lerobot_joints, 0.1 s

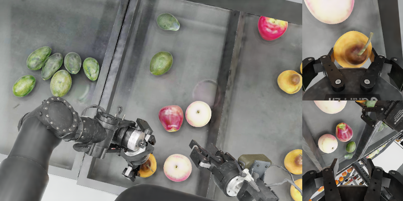R joints 16 -26 28 98 -94 5 -17, 326 -51 205, 53 61 -59, -22 77 60, 61. L joints -58 -1 27 -57 -42 23 26, 253 93 46, -7 -16 -98, -98 19 4, 72. Camera 93 17 1297, 27 9 -96, 30 -95 0
{"right_j1.pos": 15.7, "right_j2.pos": -26.2, "right_j3.pos": 27.9, "right_j4.pos": 98.0, "right_j5.pos": -93.8, "right_j6.pos": 5.1, "right_j7.pos": -17.5, "right_grip.pos": 70, "left_j1.pos": -58.0, "left_j2.pos": -0.8, "left_j3.pos": 26.5, "left_j4.pos": -56.8, "left_j5.pos": -42.4, "left_j6.pos": 22.7, "left_j7.pos": 25.7, "left_grip.pos": 82}

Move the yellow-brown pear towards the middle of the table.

{"right_j1.pos": 15.9, "right_j2.pos": -26.0, "right_j3.pos": 26.8, "right_j4.pos": 98.4, "right_j5.pos": -95.3, "right_j6.pos": 5.5, "right_j7.pos": -18.2, "right_grip.pos": 69, "left_j1.pos": -57.0, "left_j2.pos": -1.9, "left_j3.pos": 26.9, "left_j4.pos": -54.3, "left_j5.pos": -42.1, "left_j6.pos": 21.5, "left_j7.pos": 26.1, "left_grip.pos": 71}
